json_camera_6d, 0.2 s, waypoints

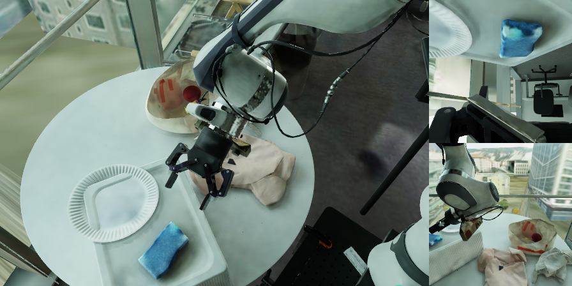R -67 123 660, -47 88 -1, 83 44 -35, 87. Camera 862, 0 -63 -78
{"arm": {"position": [-0.067, 0.123, 0.660], "rotation": [0.302, 0.169, 0.938, 0.829, 0.439, -0.346], "gripper": 0.087}}

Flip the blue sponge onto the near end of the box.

{"done": true}
